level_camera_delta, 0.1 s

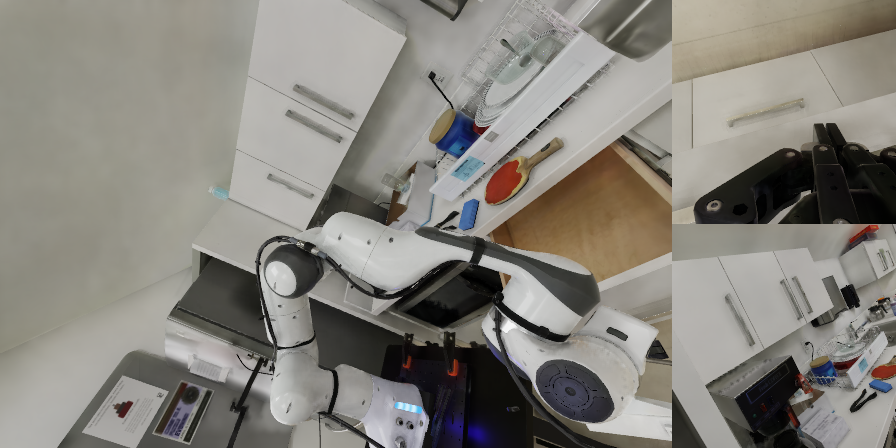R -110 667 422, 9 85 52, -80 -26 55, 4. Camera 540, -29 14 95, 44 90 0

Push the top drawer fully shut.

R506499513500500500499
